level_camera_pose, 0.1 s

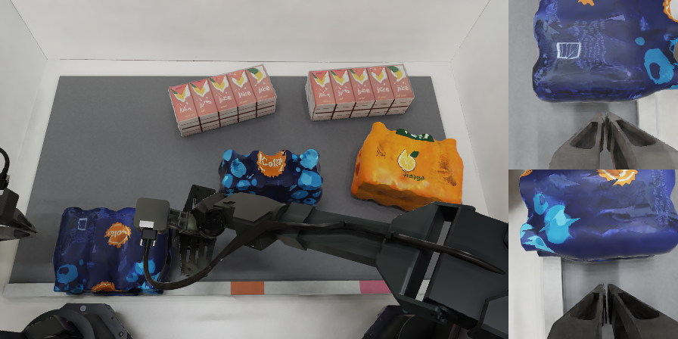R -126 708 182, -50 86 2, 4 0 100, 0. L -397 695 193, 49 87 -2, -4 0 -100, 0. Camera 852, 1 91 42, 100 -1 0
R469677296450586502504500600000 L401674298549587498496500400000

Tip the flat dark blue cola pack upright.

R469687296450587502504500600000 L402687297550587498498499400000
